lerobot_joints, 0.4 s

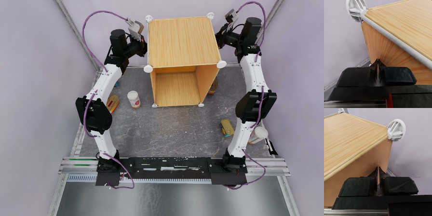R joints -4 123 128 -12 -53 -6, 585 -213 363, 65 76 -8, 76 -65 0, 0. L joints -12 111 109 -5 27 4, 558 111 350, 77 -63 -12, -63 -77 1, 0. Camera -108 16 857, 49 3 -87, 1 -100 -3
{"right_j1.pos": -4.4, "right_j2.pos": 122.9, "right_j3.pos": 127.8, "right_j4.pos": -11.8, "right_j5.pos": -53.5, "right_j6.pos": -5.5, "right_grip.pos": 0, "left_j1.pos": -12.2, "left_j2.pos": 111.4, "left_j3.pos": 109.1, "left_j4.pos": -4.9, "left_j5.pos": 27.0, "left_j6.pos": 3.6, "left_grip.pos": 0}

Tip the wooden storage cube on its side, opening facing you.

{"right_j1.pos": 0.1, "right_j2.pos": 138.2, "right_j3.pos": 148.7, "right_j4.pos": -14.0, "right_j5.pos": -57.0, "right_j6.pos": -4.3, "right_grip.pos": 0, "left_j1.pos": -13.3, "left_j2.pos": 122.8, "left_j3.pos": 120.6, "left_j4.pos": -1.4, "left_j5.pos": 33.8, "left_j6.pos": 2.7, "left_grip.pos": 0}
